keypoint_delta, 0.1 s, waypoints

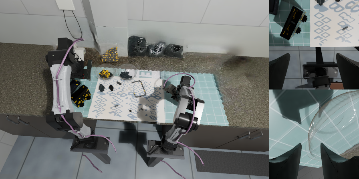R 367 894 486, 22 93 28, 57 -36 74, 35. L -279 635 488, 3 88 47, 100 0 -6, 87. Camera 952, 2 84 55, 100 -2 0

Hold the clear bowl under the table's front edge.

R501508503501499503496502496
